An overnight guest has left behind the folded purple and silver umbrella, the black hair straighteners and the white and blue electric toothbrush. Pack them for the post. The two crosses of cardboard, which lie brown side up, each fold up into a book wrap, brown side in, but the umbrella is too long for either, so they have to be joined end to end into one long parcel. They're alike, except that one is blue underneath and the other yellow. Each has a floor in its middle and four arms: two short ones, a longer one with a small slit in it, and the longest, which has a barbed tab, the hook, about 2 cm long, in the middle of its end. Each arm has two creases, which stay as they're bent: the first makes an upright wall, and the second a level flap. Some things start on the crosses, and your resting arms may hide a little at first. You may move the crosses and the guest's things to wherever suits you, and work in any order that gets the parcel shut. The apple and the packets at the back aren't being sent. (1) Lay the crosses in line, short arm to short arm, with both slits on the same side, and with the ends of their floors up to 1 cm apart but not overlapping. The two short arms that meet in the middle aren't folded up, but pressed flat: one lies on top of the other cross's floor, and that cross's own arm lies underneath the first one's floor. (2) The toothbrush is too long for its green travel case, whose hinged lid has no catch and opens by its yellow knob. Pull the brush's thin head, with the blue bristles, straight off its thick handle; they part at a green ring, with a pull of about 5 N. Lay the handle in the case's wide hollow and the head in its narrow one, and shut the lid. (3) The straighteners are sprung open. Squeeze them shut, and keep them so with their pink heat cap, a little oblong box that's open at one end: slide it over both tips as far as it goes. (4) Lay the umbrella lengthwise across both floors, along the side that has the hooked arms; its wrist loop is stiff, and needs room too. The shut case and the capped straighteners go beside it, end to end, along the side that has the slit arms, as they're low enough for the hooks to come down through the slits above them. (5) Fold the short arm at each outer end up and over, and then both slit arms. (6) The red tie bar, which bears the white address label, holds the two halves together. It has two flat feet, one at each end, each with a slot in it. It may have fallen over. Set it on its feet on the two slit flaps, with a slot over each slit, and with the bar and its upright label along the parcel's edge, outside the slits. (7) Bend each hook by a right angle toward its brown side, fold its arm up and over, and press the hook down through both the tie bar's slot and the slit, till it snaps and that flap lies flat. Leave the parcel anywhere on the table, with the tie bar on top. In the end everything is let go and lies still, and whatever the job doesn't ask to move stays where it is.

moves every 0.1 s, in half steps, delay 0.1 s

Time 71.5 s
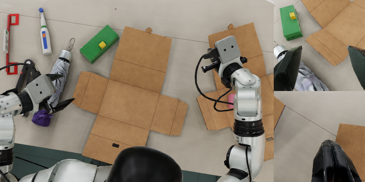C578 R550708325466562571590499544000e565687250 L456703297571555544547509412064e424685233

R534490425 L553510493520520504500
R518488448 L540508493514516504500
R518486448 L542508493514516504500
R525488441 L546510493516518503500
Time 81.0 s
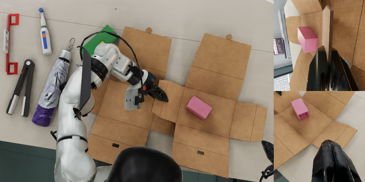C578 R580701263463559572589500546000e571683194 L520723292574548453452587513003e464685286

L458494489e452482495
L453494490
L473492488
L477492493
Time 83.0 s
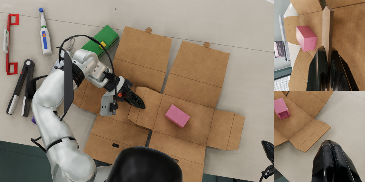C578 R580701263463559572589500546000e571683194 L506725287574547452453587513003e450681284

hold
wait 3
L500498500502502499498
L497498499
hold
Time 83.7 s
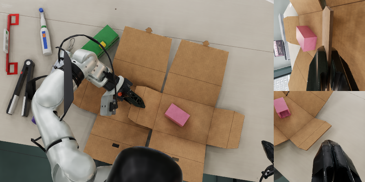C578 R580701263463559572589500546000e571683194 L505725288574547452453587513003e450681284

hold
hold
hold
hold
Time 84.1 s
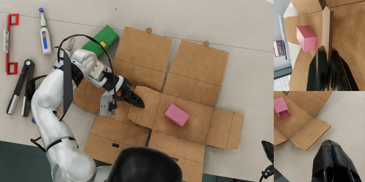C578 R580701263463559572589500546000e571683194 L505724288574547452453588513003e450681284

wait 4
L497502499
hold
hold
hold
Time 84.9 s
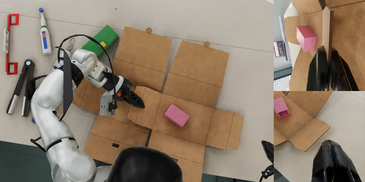C578 R580701263463559572589500546000e571683194 L505724287574547452454588514003e450681284

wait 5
L499502498
hold
L500502500500500500518
L502500499498500501518
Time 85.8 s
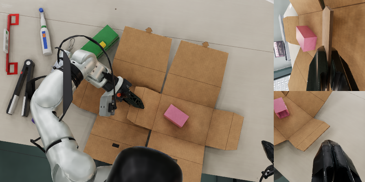C578 R580701263463559572589500546000e571683194 L505725287574547452453587514004e450681283

L502500499498500501514
hold
hold
hold
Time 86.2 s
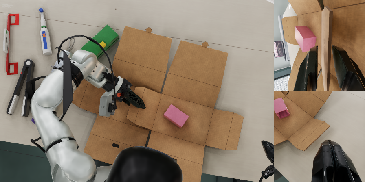C578 R580701263463559572589500546000e571683194 L505725287574547452453587514020e450681283

hold
L485488511
L471480520
L461482523
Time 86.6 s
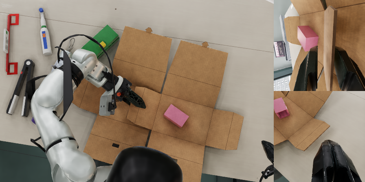C578 R580701263463559572589500546000e571683194 L504723288574546451454588513020e450680284

L470492516
L475494513
L477492512
L477492512
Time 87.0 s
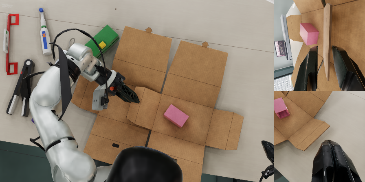C578 R580701263463559572589500546000e571683194 L500721291574546451454588513020e450678284

L478494511
L480496511e501480504
L480496511e501480504
L480498509
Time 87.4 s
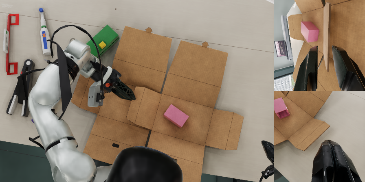C578 R580701263463559572589500546000e571683194 L497719293574546451454588514020e450675285

L483500506
L487502506
L491502505
L495502504
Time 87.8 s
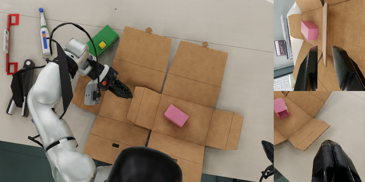C578 R580701263463559572589500546000e571683194 L495718293574546451454588513020e450674285

L495502504
L495502504
L494502502
hold
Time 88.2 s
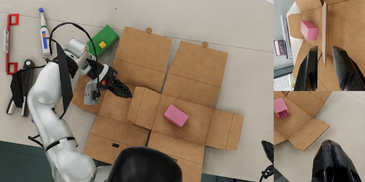C578 R580701263463559572589500546000e571683194 L495718294574546451454588513020e450674285

hold
hold
hold
hold
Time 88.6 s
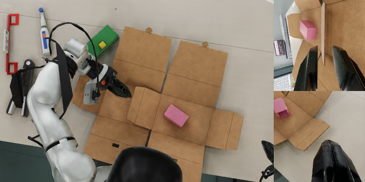C578 R580701263463559572589500546000e571683194 L495718294574547451453587513020e450673285

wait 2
L507494496506494506480
L513490489513488513480
L526480483518482515492
L535480478520482516500
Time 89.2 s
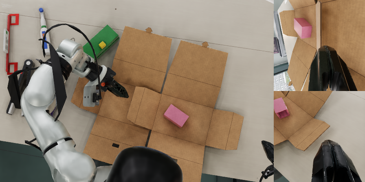C578 R580701263463559572589500546000e571683194 L494719294572556458445582516000e446672283

L539484479521478518500
L538492475521478520500
L533496479516480516500
L525502481511484513500
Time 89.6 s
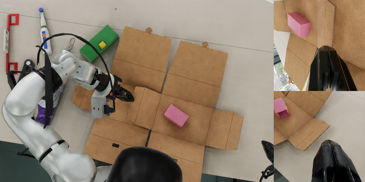C578 R580701263463559572589500546000e571683194 L498717291567570476433571520000e439667278

L512512492504490507500
L503520497
L492532503
L486538502
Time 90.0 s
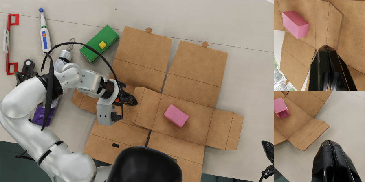C578 R580701263463559572589500546000e571683194 L500719289565574482429567519000e437667276

L487540504
L487542504
L492540503
L495536504
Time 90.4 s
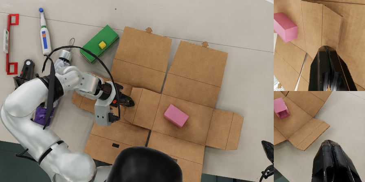C578 R580701263463559572589500546000e571683194 L498726290565574482429568519000e437669277

L499522503
L498512501
L499504498
L499504498
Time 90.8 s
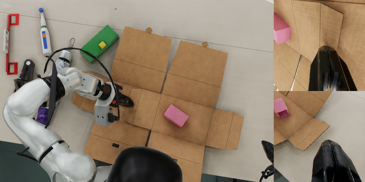C578 R580701263463559572589500546000e571683194 L497729290566573483429568519000e438671277

L499504498
L499504498
L488476502
L476448504
L482450502
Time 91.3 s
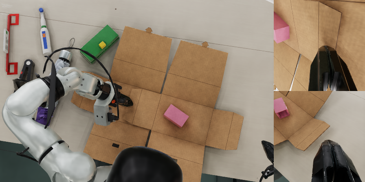C578 R580701263463559572589500546000e571683194 L496728291565575484428567519000e438670277

L501470496
L508490493
L508492497
L508492497
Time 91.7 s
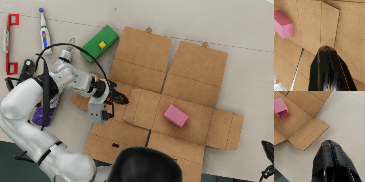C578 R580701263463559572589500546000e571683194 L494724291564575483428566519000e436667275

L506492500
L504492501
L504494501
L503496501
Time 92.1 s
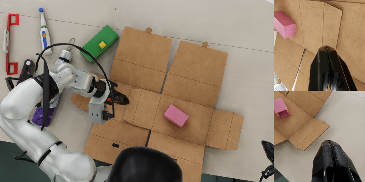C578 R580701263463559572589500546000e571683194 L494723291565574483428567519000e436667275

hold
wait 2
R472510509497494497514
R446518520494486496512
R425524527492480494509
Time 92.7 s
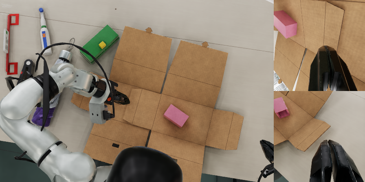C578 R578702264463560571588499548007e571683194 L494723291565574483429568519000e436667275

R419526529492478494513
R418528525490478495512
R418528525490478495507
R418530525490478495513
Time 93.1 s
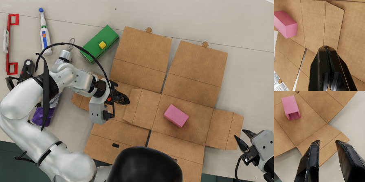C578 R565706269457564563581497558023e573684198 L494723291565574483429568519000e436667275

R417532523489478493513
R418534521487478494508
R418534521487478494514
R420536520485478494513
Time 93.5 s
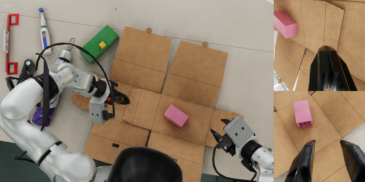C578 R551709275453569555573496569039e576684206 L494723291565574483429568519000e436667275

R423536517486480496507
R445532506487486498500
R454526502489490497513
R462520506492490496513
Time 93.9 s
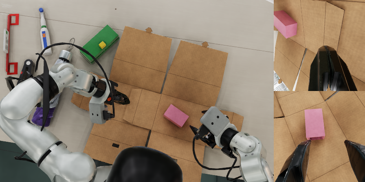C578 R540714278449573546565498576051e577686218 L494723291565574483429568519000e436667275

R461514511495490497507
R468516506494492496500
R477512508496494495500
R482510508499494496500
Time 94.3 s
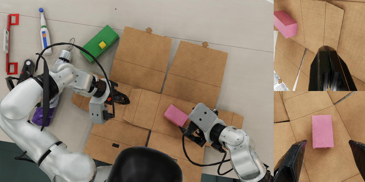C578 R534716279447575540561500580061e576688224 L494723291565574483429568519000e436667275

R484508508
R484506509499496498500
R484504509499496496500e497496524
R487504511
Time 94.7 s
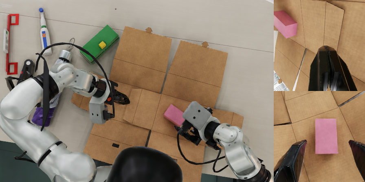C578 R531717280447576538558500581061e575689227 L494723291565574483429568519000e436667275

R489504504
R492502503
R494498502
R495498504
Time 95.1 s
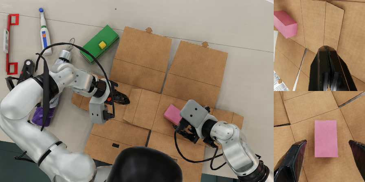C578 R530718281448577537558500581061e575689229 L494723291565574483429568519000e436667275

R495496504
R497498503
hold
hold
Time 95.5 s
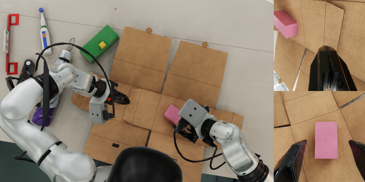C578 R530718281448577537558500582061e575689230 L494723291565574483429568519000e436667275

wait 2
L503500501e500500500
L508496506501498497500e500502500
L516492511501492491500e500506500
L525486519502486487500e497510499
L532482527503480482500e497514499
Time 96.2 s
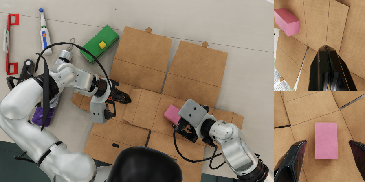C578 R529718281448577537558500582061e575689230 L496722292568572485430569517000e436668275

L541472535503476478500e500516500
L544464544502472474500e499518498
L543458553501466470500e499522498
L537452561498460469500e496524495
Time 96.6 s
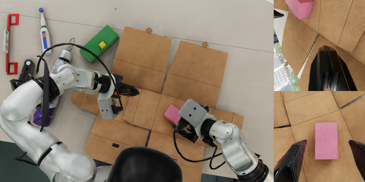C578 R529718281448577537558500582061e575689230 L502718298578563495438578508000e436671275

L528448573498452467500e495526491
L518444580494448464500e494526489
L504442587490442463500e494528487
L488444590486438465500e491528484
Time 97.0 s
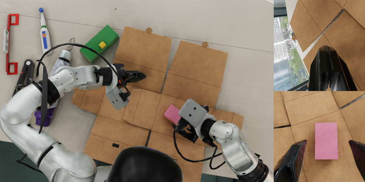C578 R529718281448577537558500582061e575689230 L506712309586548517454588489000e435676273

L466448595482432464500e489530480
L447454593480430465500e488528477
L426464590475428464500e487528473
L407474583472426465500e486526469
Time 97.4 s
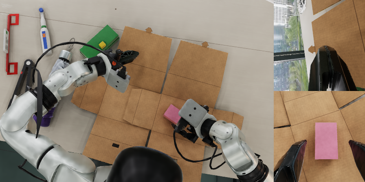C578 R529718281448577537558500582061e575689230 L499706324581535546482591463000e433681269

L389486571468426466500e484524465
L373498557464426468500e483522461
L364508541462428468500e482518459
L358516524460428467500e484516457
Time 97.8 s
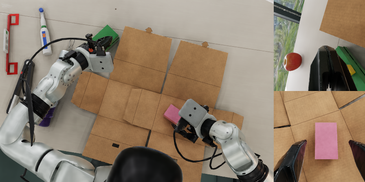C578 R529718281448577537558500582061e575689230 L479708335560535571520580443000e430685263

L356522505458430468500e483510455
L358526486458434468500e484508453
L363528469460438469500e484504451
L371526454461440471500e486500450
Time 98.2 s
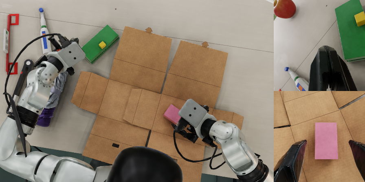C578 R529718281448577537558500582061e575689230 L454715334535548580558556441000e427687254

L382522444463444470500e486494452
L395518436465450471500e486492452
L408514431470454472500e489490453
L419508428473458475500e489488455
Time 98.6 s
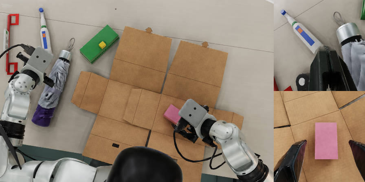C578 R529718281448577537558500582061e575689230 L434720324518562576584531455000e425687246

L430502428473462477500e493486458
L444496432478468478500e494484462
L452494438481472481500e495484466
L462492443484476484500e496484470
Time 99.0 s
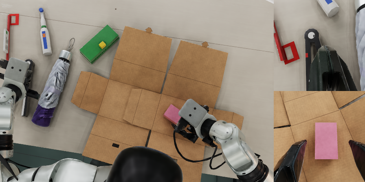C578 R529718281448577537558500582061e575689230 L422722312511571569596512473000e423685239

L470490453487480487500e496484476
L478492459489484491500e498486480
L483494468491490492500e499488484
L491496478494494496500e499492490
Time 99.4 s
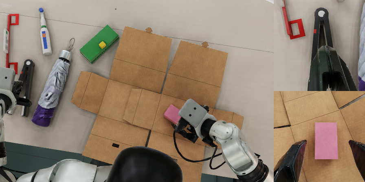C578 R529718281448577537558500582061e575689230 L417720304509575565599502484000e423683235

L494498487e500494494
L495500491
L495502491
L493502492
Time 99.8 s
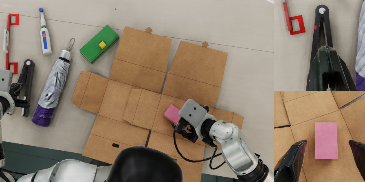C578 R529718281448577537558500582061e575689230 L417720303510575565599499486000e423682234

L493502492
L496500495
hold
hold
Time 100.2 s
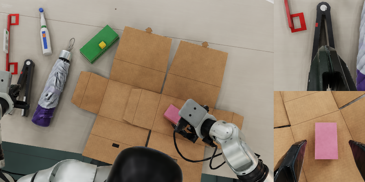C578 R529718281448577537558500582061e575689230 L416720302509576564599500486000e423682233

hold
hold
L498502501499500503540
L498500501499500503540
L500500500498500501540
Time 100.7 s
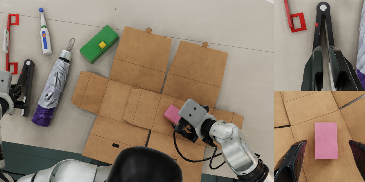C578 R529718281448577537558500582061e575689230 L416720302509576564599500486020e423682233

L501500502500500500532
L501500502500500500519
L501500502500500500508
hold
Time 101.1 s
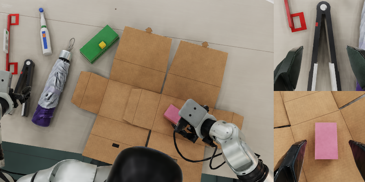C578 R529718281448577537558500582061e575689230 L416720302509577564599500486062e423682233

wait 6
R495516504 L501516504
R489528506 L503530508
R488536508 L501536510
R490534508 L498534507
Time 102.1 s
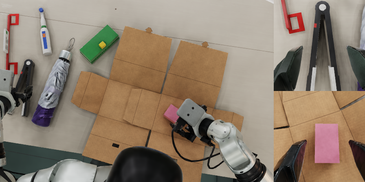C578 R528720282448577537557500582061e574690230 L417722303509577564599500486062e423683234

R494526506 L499524504
R495520504 L499520504
R496518501 L499518504
R494518502 L499518504
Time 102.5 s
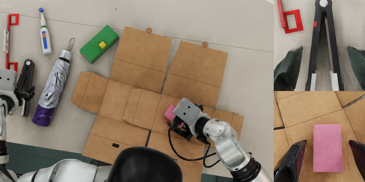C578 R527724283448577537558500582061e573692230 L417727304509577563599500486062e423685236

R494518502 L499518503
R494518502 L499516504
R496514501 L499514503
R498508501 L498508501
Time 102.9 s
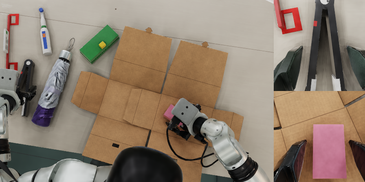C578 R526727284448577537558500582061e572693230 L417729305509577563599500486062e424686236

R497504499 L500504500
R497502499501498502460 L500500500502500499460
R499502498501498502460 L500500500502500499460
R499502498500498500460 L500500500502500499460
